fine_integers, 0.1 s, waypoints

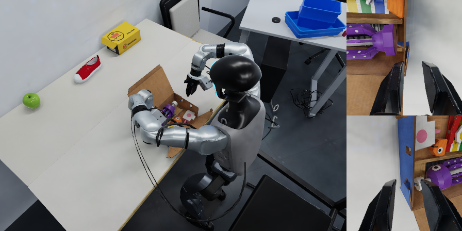R 264 -121 106, -4 33 -94, 5 94 33, 29. L 311 131 101, 4 2 -100, -4 100 2, 22. Camera -145 516 958, 37 -46 -81, -78 -63 0
26439,-12147,10568,-628,-30496,-5203,2899,31070,13142,10103,-634,31037,283,2179

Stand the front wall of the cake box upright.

22688,-10967,11195,-1398,-28628,-8951,2968,31118,13067,10128,-580,31074,343,2200
